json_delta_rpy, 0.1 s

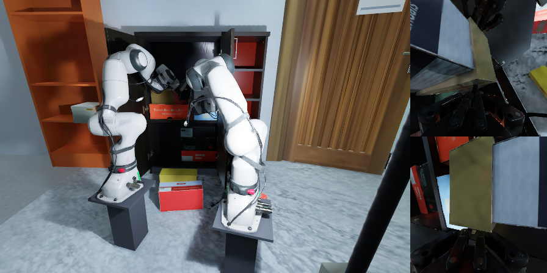R 736 29 676, 90 16 -40, 41 1 91, 15. L 740 212 676, 42 -51 -75, -83 12 -54, 1. Camera -730 -333 921, 91 26 -33, 27 -96 1

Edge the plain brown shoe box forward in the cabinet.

{"right": {"position": {"x": -8.0, "y": 4.4, "z": 0.2}, "rotation": {"roll": 0.6, "pitch": 0.0, "yaw": 0.7}}, "left": {"position": {"x": -7.4, "y": 1.9, "z": 0.4}, "rotation": {"roll": -0.2, "pitch": 0.9, "yaw": -0.7}, "grip": 0.00}}
